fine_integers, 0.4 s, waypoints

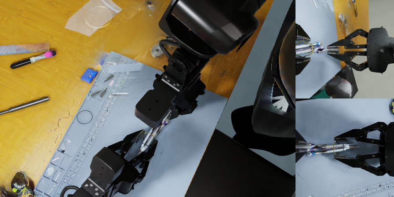R 285 -70 44, 1 23 -97, 100 -5 0, 6. L 293 11 27, -8 -93 -35, -100 9 1, 28. Camera 155 207 961, 19 -28 -94, -83 -56 0
28535,-6965,4387,-21583,-20424,-2475,632,29256,1115,2713,13888,-15123,9623,2771

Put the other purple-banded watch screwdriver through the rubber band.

29282,-3421,4062,-20986,-20976,-2373,0,29261,1129,2704,13846,-15132,9654,1720
